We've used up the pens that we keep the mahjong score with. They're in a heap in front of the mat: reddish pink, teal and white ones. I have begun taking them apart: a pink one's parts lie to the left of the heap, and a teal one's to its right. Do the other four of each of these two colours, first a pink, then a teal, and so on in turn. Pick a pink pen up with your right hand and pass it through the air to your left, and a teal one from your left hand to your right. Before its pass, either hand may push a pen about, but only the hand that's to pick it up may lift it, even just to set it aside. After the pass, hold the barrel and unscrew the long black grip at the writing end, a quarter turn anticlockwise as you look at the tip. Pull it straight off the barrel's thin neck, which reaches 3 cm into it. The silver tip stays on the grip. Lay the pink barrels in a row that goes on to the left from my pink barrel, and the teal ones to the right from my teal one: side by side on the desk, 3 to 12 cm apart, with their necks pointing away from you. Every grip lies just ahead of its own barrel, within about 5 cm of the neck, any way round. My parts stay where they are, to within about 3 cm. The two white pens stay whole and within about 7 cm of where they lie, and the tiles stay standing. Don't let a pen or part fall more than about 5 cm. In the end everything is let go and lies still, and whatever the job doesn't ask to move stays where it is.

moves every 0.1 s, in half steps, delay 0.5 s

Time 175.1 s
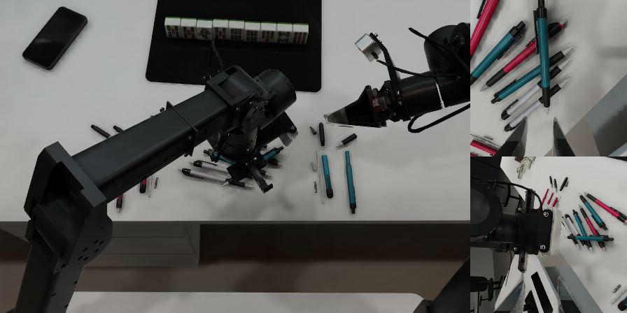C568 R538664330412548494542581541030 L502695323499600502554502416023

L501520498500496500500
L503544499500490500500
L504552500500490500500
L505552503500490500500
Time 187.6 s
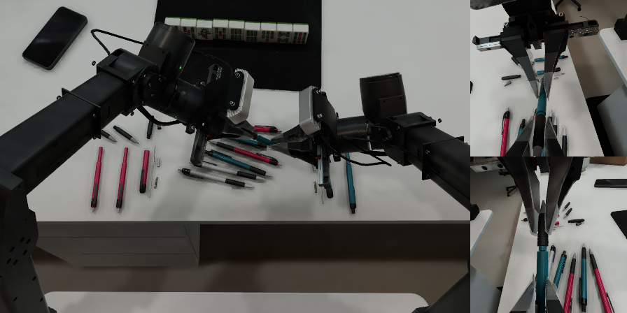C568 R517683328406534502507514599011 L506674330580558487487495401010

L504498498
L504498498
L503498499
hold
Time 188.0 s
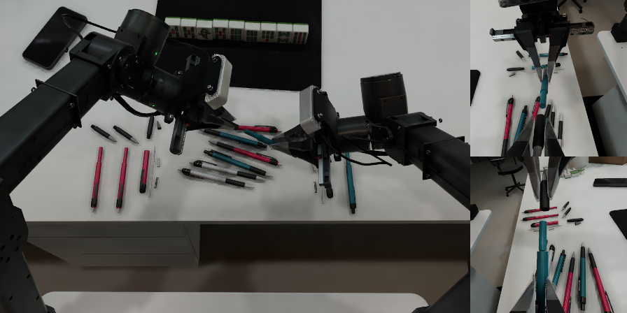C568 R517683328406534502508514599011 L500670332580558487489493401010

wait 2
R514506499493512491491 L512504503502496501491
R532512498485522482491 L523510504502492501491
R542516499483530474491 L531514507501488503491
R546520497481534473491 L528518512501486503491
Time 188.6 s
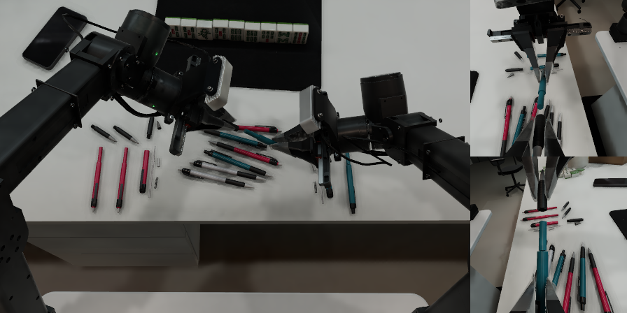C568 R517683328406534503508514599011 L500670331581558486488493401010

R547524495480536474491 L527518513501486503490
R547522495482536475491 L526518515502486504491
R548522498484536476490 L526518515502486504491
R548522498484536476491 L527520513501486503491
R549522496484538476491 L527520513501484503491
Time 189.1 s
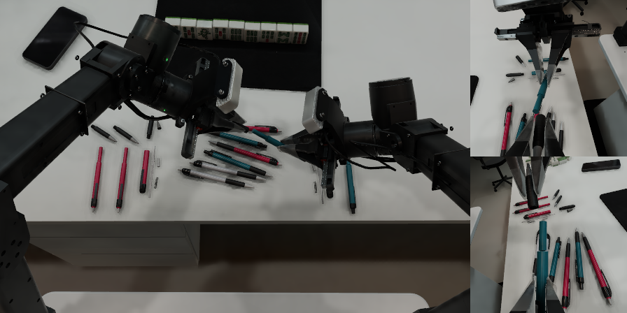C568 R524685328412546514525520595011 L505671331582557490491494401010

R549522496485540477491 L526522515501484503491
R549522496486540480491 L528524516501484503491
R549522496488542481491 L528524516501484503491
R549520496490542482491 L528524516501486503490
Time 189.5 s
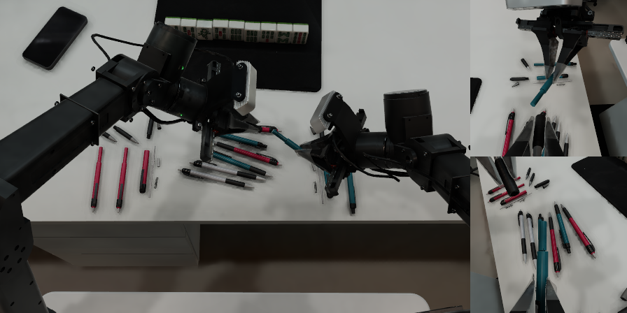C568 R533689327426561528551524583011 L512674332582557496498495400010

R549518496491542481491 L528522516501486503490
R549518499492542482491 L528522516501484503490
R550520497494544483491 L528522516502484504491
R551520495494544483491 L526522515501484503490
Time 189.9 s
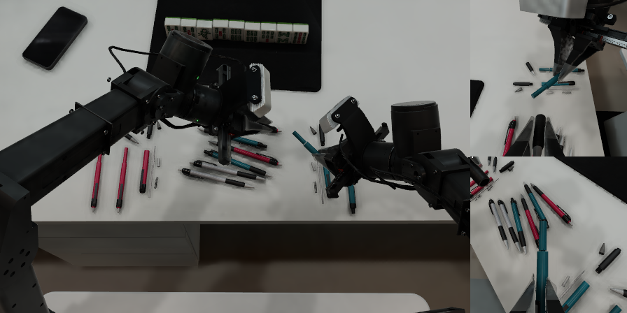C568 R541692325442572539572522566011 L517676333582557501504496400010

R549518499498544483491 L525522517502484501490
R551516500500544484491 L527522518502484501490
R551516500500546484491 L528522516502484501491
R550516502505546484491 L528522516502484501490
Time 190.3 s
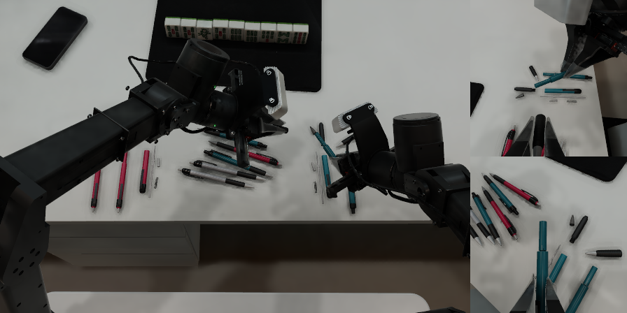C568 R548695324459578546586517548011 L522679334582557506509496401010

R548518501506546485491 L528520519502484501491
R554532499504536489491 L526518520502484501491
R560544500505524491491 L524514519504484500490
R547540500504514493491 L518508517504486500490
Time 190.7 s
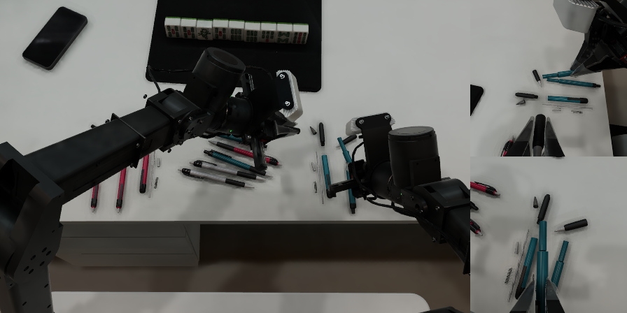C568 R557699323482583553598508521011 L528682335582557511516496401010

R526528506506506494491 L519510518503486499491
R510524511505502496491 L524514519503486499490
R508520507 L528516519503484499490
R507512504 L529514517503484499491
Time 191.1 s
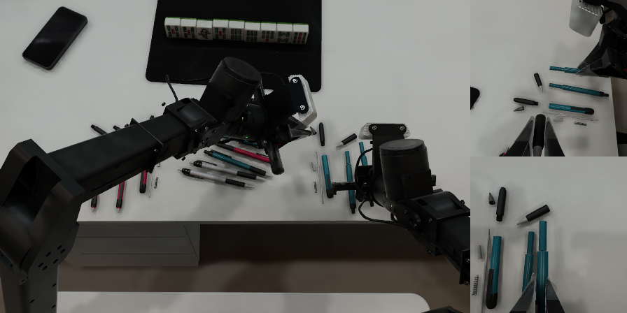C568 R564705322496583556600503503011 L533685336581557516521497402010

R507504504504502498514 L530512520504482498490
R508502502502502497514 L529512522505482499490
R511480481496500495511 L525512521505484499490
R518456462490500497500 L521510519504486498490
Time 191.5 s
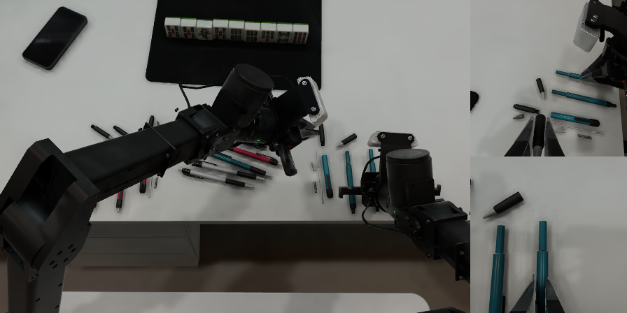C568 R567711322499583556600502500011 L537687336580556520526497403010

R519446451486500496500 L517508519503486499490
R523452441477500496500 L521510519503486499490
R529456436468500495500 L524510519504486498490
R529460438467500497500 L524512519504484498491
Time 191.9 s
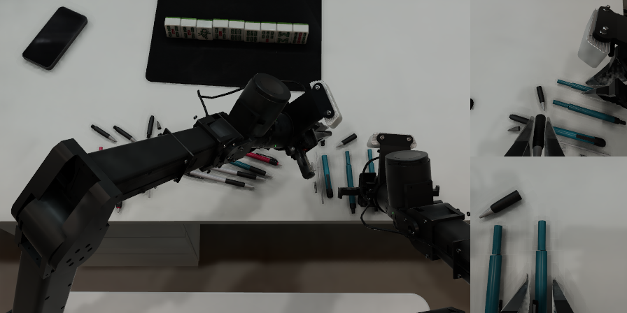C568 R567710321499582557600502500023 L543690337579556525532498405010

R529462438467498497500 L541518524505478496490
R528462437468498495500 L559524530506474494490
R527458439468496495500 L566530530504470493490
R520474454477498496500 L540520526503476495490
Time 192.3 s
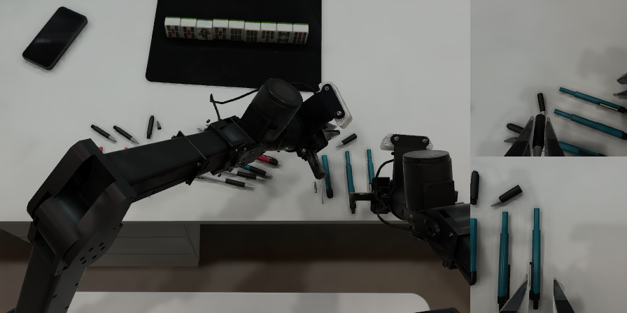C568 R570699313499588548600502499023 L547692339578555529536498407010

R511490474488498497500 L534518529505480496491
R505500487494498499500 L533518535505482496490
R505500496 L533524531504482498490
R504500498 L528524523502484497490
